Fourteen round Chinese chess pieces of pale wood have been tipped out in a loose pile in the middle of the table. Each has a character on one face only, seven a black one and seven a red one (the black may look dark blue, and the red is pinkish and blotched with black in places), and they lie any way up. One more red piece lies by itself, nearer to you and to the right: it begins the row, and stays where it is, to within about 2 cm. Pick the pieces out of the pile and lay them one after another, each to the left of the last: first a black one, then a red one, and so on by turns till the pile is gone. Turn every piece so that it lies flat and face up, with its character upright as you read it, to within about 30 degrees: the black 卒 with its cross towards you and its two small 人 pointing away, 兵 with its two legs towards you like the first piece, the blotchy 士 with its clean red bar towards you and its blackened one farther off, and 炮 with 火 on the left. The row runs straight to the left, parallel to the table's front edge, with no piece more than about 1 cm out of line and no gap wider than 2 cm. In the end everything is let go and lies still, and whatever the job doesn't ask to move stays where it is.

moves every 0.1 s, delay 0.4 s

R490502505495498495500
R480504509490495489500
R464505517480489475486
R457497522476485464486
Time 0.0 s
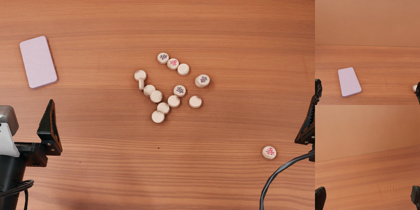C564 R574630313514503599598512486091 L445631315505507600600499496091

R454493526475479455483
R456496526475474451489
R457495526477466451484
R454492526479460453489
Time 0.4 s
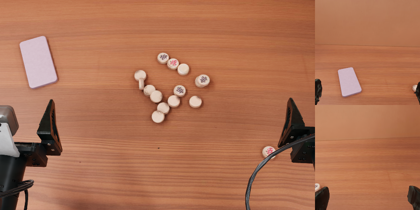C564 R563636317501522598600498499081 L445631315505507600600499496091

R450491526481453457485
R447494525481447460490
R446494526481443465485
R444496526481440468490
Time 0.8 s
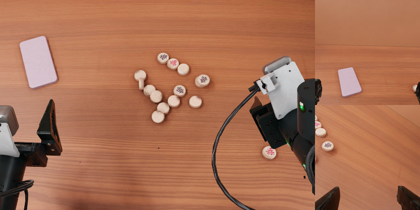C564 R549640324493560580583459538059 L445631315505507600600499496091

R442498527481437473495
R440500527480436476500
R444510525480437481500
R447520524481438485500
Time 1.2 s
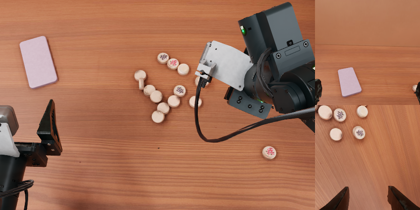C564 R535642331491586550531455584039 L445631315505507600600499496091

R465527515485449490500
R479528509489459495500
R490516502494474498500
R492505503497485501500
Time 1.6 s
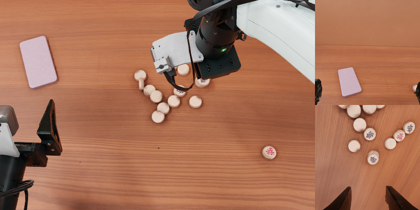C564 R520643338495598520473480594037 L445631315505507600600499496091

R493500502499492502500
R494500502499495502500
R495502501499497501500
R495501501
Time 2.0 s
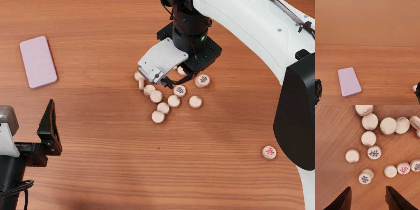C564 R513653342501600501434500575037 L445631315505507600600499496091

R496502501
R497501500
R498501499
hold
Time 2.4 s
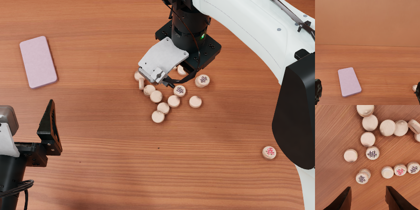C564 R513652342500600501430499572037 L445631315505507600600499496091

hold
hold
hold
hold
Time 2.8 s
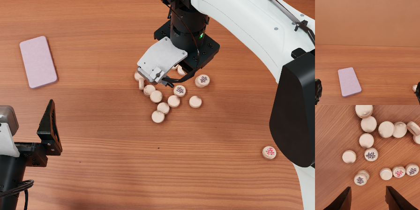C564 R512653342500600501430499571037 L445631315505507600600499496091

R511503506501510501500
R523506512501520502500
R533520516501540503506
R543529520501557504506
R532531513500553504500
R517528505500542503500
R506515500500527503500
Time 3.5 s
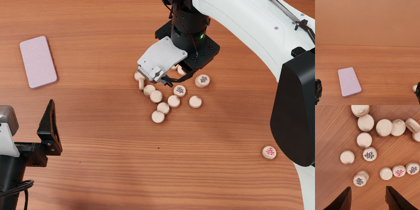C564 R514655344498600502436498577038 L445631315505507600600499496091

R504507496499516502500
R504502496499510501500
R504501497500506500500
R504500498500505500500
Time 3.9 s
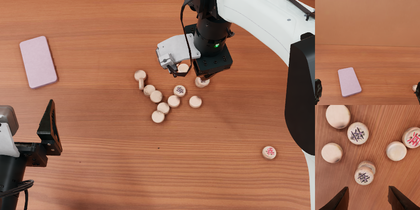C564 R523666350497600505476495597042 L445631315505507600600499496091

R504500498500504500500
R503498499500503500500
R502497500
R501496500
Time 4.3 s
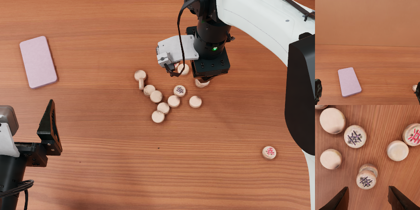C564 R523667349496600504484495599042 L445631315505507600600499496091

R500496500
R500496501
R500495501
R500496501
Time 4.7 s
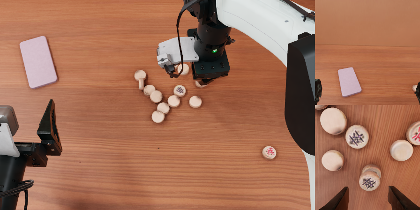C564 R523668348497600503486496599042 L445631315505507600600499496091

R500498501
hold
hold
hold
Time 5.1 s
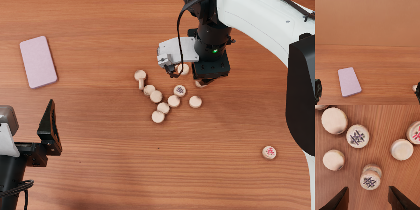C564 R523667348497600504487496599042 L445631315505507600600499496091

R502504503501500498500
R504507506502500497500
R505511505501500496500
R506514502499500496500
R506518500498500496500
R506521499497500495500
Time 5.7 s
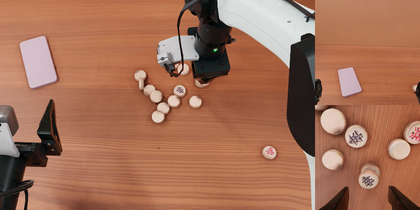C564 R523667349496600505487495599042 L445631315505507600600499496091

R506524496495500495500
R505527495494500496500
R505527496494500496500
R504526496495500496500
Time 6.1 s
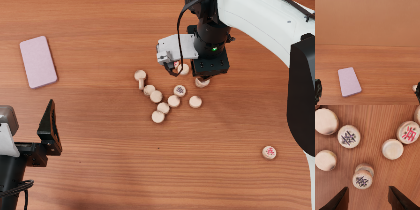C564 R523667350496600507487492599042 L445631315505507600600499496091

R505522497496500496500
R505519497496500496500
R504518496496500497500
R504518497496500497500
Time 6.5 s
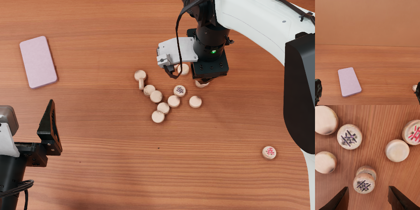C564 R523670350498600505487494599042 L445631315505507600600499496091

R504517496496500497500
R505517497496500496500
R504514497497500497500
R503507499
hold
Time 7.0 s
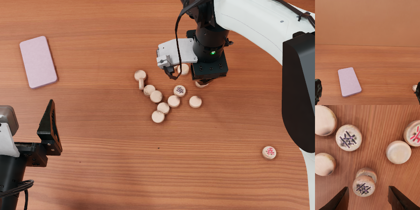C564 R523671350498600505487495599042 L445631315505507600600499496091

hold
hold
R500500500500499500472
R500501500500499500472
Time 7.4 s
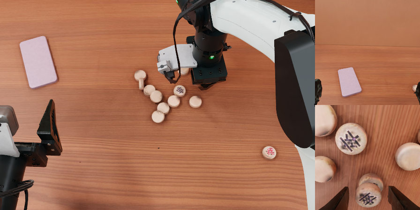C564 R524675349500600502487498599042 L445631315505507600600499496091

R500500500500499500471
R500500500500500500477
R499483503504500502478
R497466506508500504478
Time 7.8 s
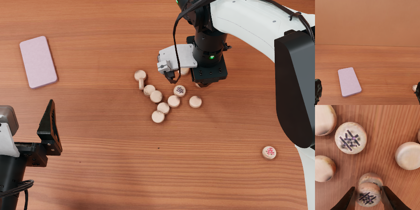C564 R524675349500600502487498599026 L445631315505507600600499496091

R502454499507513504490
R507443493507525505490
R516452481506545506490
R523468472505559506490
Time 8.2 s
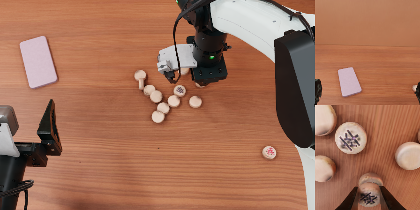C564 R524675349500600502487498599023 L445631315505507600600499496091

R528482466502569506490
R526487468503573507490
R525488470504576507490
R524488471504577508490
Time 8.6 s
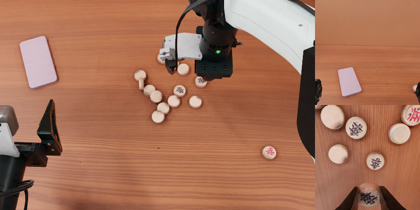C564 R527663345499600506511494599023 L445631315505507600600499496091

R524488472505577508490
R524489472505577508490
R525491471505577507490
R525492471505578507490
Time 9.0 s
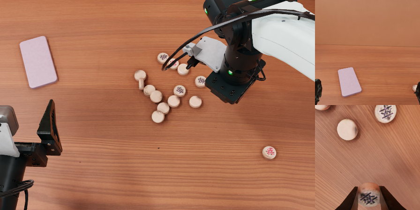C564 R535663332500600505571496570023 L445631315505507600600499496091

R526499471505575507490
R525505472505573507490
R517511483505557505490
R508515494504542504490
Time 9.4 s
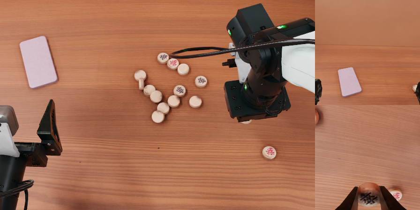C564 R543662320501600506600499504023 L445631315505507600600499496091

R503509501504526502490
R503503501502516501490
R503500501502509500490
R503499502502506500490
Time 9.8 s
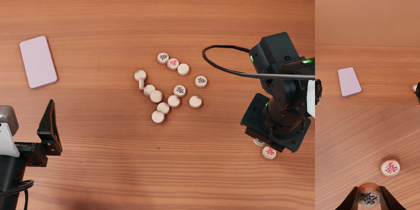C564 R549666311501600508583504444023 L445631315505507600600499496091

R503499502502504500490
R503498502502503499490
R502498502
R502498501
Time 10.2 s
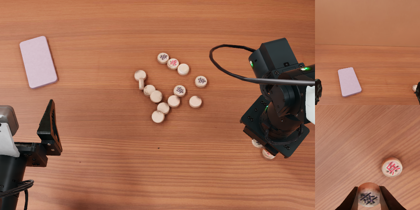C564 R549668311500600509574506433023 L445631315505507600600499496091

R501498501
R500498501
R499497502
R499498501
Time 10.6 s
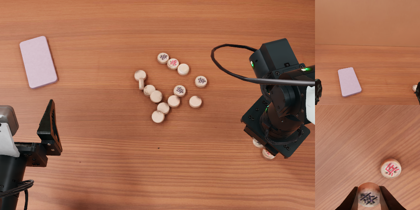C564 R550668311501600509571506430023 L445631315505507600600499496091

R499498501
hold
hold
hold
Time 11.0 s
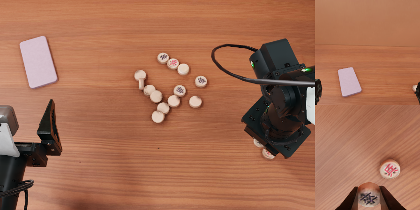C564 R550668311502599510571506430023 L445631315505507600600499496091

hold
R495507496495500503490
R491515491491500505490
R490522491489501505490
R491526492489501504490
R493522494491501503490
R494518494492501503490
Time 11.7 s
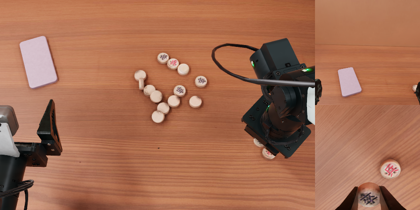C564 R550668311501600510571506430023 L445631315505507600600499496091

R495512494494501502490
R495509495495500502490
R496506496496500502490
R496505497496500502490
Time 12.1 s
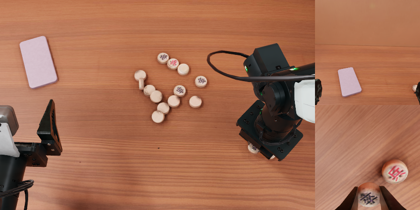C564 R548674310500600502571501429023 L445631315505507600600499496091

R496505497497500502490
R496505497497500502490
R497503498
R498502499
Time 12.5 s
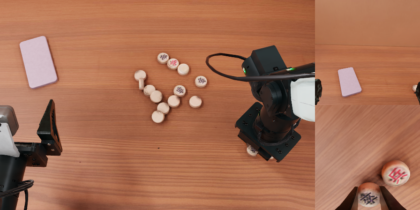C564 R548676309500600499570500429023 L445631315505507600600499496091

R498500500
hold
hold
hold
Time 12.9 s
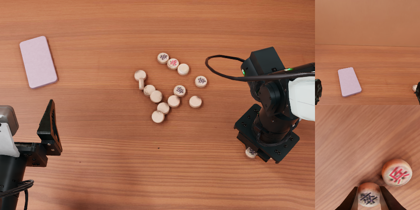C564 R548677308498600497570499429023 L445631315505507600600499496091

R500500501
R500501501
R500501501500500500514
R500501501500500500510
R500500501500500500507
hold
R498489506505500501500
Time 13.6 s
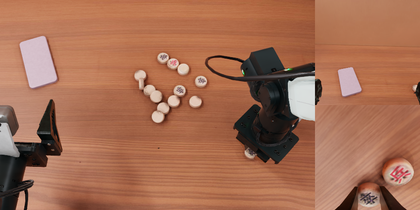C564 R547677308498600496570499429023 L445631315505507600600499496091

R497479510509500503500
R489464515509489503500
R481453518508477502500
R465459528507458500500
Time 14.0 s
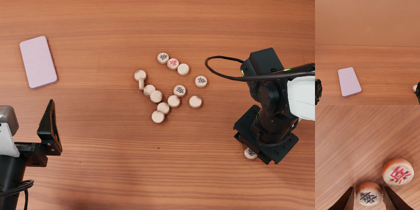C564 R547678308498600496570499429032 L445631315505507600600499496091

R452468534507443500500
R449480535505434498506
R452488530503430496506
R454489529504428496506
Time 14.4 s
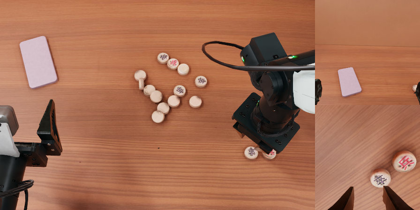C564 R544668313496600502577504437032 L445631315505507600600499496091

R455488529505427497500
R455488529505426497500
R455489529505425496500
R452490530505425496500
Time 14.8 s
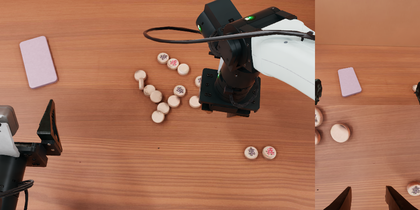C564 R527661325494600504600506493038 L445631315505507600600499496091

R451491531505425497500
R454503531506428497500
R458516530506430497500
R474526518504446497500
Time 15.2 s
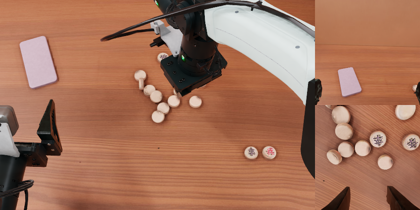C564 R514657334494600503585504552039 L445631315505507600600499496091

R487529509502460497500
R496517503501476497500
R499508501501485498500
R499503500501491499500
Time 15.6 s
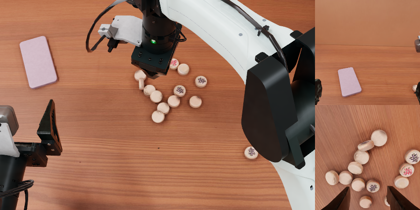C564 R498657346492600505533498594039 L445631315505507600600499496091

R499501500501494499500
R500501500501496499500
R500501500501496499500
R500501499500497499500
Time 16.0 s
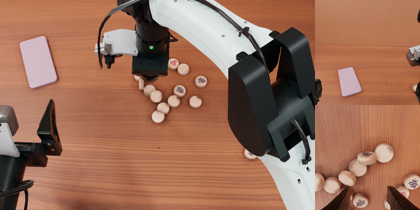C564 R495664348494600503504497600039 L445631315505507600600499496091

hold
hold
hold
hold
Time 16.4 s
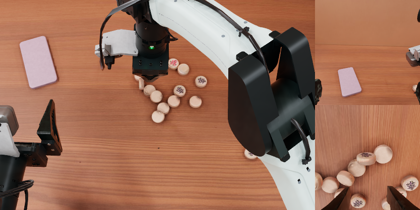C564 R495664348493600503500497600040 L445631315505507600600499496091

hold
R501509500499500499468
R501517500498500498468
R503523500497499496485
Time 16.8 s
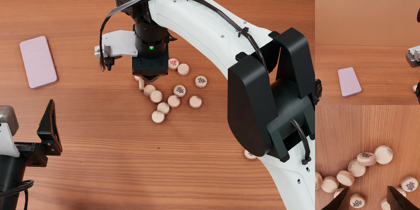C564 R495664348494600504498496600040 L445631315505507600600499496091

R503525500498499496500
R502518501499499497500
R501512502
R502507501
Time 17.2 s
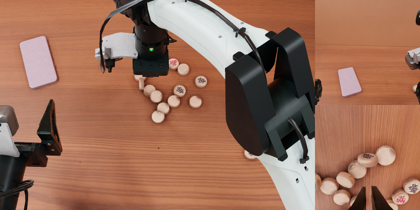C564 R495667348495600502498498600006 L445631315505507600600499496091

R501505500
R501504500
R501504499
R501503499
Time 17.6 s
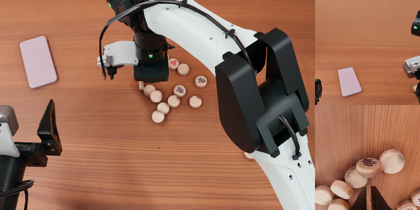C564 R496673348498600500497500600006 L445631315505507600600499496091

R501503499
R502504498
R502504498
R502502498
hold
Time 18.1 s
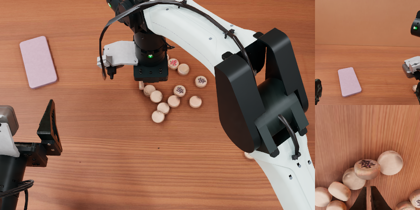C564 R495673348498600501497499600006 L444631315505507600600499496091

hold
hold
hold
hold
